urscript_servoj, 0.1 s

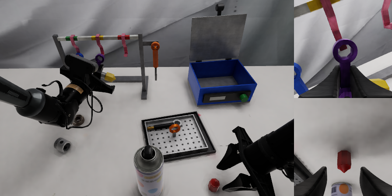R joints 7 88 -34 43 45 65, 216 -166 53, 1 51 -86, -100 0 0, 42. L joints -15 127 -60 -1 -57 19, 541 168 134, 97 -23 -6, -23 -92 -33, 13. Camera 16 -12 480, 73 4 -68, 1 -100 -5
servoj([0.1283, 1.5324, -0.5954, 0.7538, 0.7781, 1.1342]) # right
rq_move(148) # right
servoj([-0.2629, 2.2226, -1.0516, -0.0147, -0.9883, 0.3398]) # left
rq_move(222) # left

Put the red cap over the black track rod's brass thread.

servoj([0.1437, 1.5474, -0.5760, 0.7994, 0.7408, 1.1151]) # right
rq_move(147) # right
servoj([-0.2618, 2.2255, -1.0596, -0.0135, -0.9835, 0.3384]) # left
rq_move(254) # left
